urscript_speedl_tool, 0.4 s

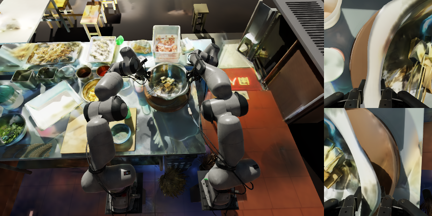R 217 1069 866, -35 94 -5, 94 35 -3, 35. L -126 1076 877, 34 94 5, 94 -34 -3, 30. Camera 1249, 0 87 50, 100 0 0

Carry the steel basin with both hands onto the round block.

speedl(in_tool([0.000, 0.000, 0.000, 0.00, 0.00, 0.00]), a=5) # right
rq_move(255) # right
speedl(in_tool([-0.001, 0.000, 0.001, 0.01, 0.01, 0.01]), a=5) # left
rq_move(255) # left
